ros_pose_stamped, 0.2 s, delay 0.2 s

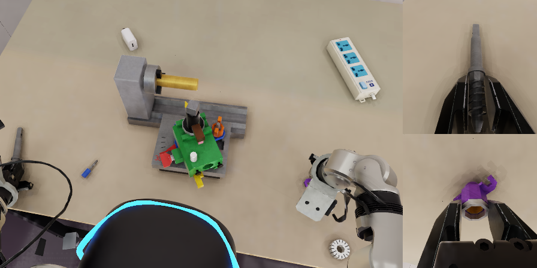R 349 -215 38, 25 -6 -97, 29 96 1, 28. L 204 448 9, 79 36 -50, 43 -90 3, 18. Camera 46 -38 710, 44 13 -89, 28 -96 0
right_pose: {position: {x: 0.3486, y: -0.2148, z: 0.0382}, orientation: {x: 0.145, y: 0.981, z: -0.013, w: 0.128}}
right_gripper: {position: 0.0278}
left_pose: {position: {x: 0.2035, y: 0.4483, z: 0.0086}, orientation: {x: -0.843, y: -0.200, z: -0.490, w: 0.099}}
left_gripper: {position: 0.0176}

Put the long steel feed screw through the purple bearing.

right_pose: {position: {x: 0.3486, y: -0.2147, z: 0.0382}, orientation: {x: 0.144, y: 0.981, z: -0.015, w: 0.129}}
right_gripper: {position: 0.0000}
left_pose: {position: {x: 0.2033, y: 0.4440, z: 0.0018}, orientation: {x: -0.849, y: -0.199, z: -0.482, w: 0.091}}
left_gripper: {position: 0.0000}
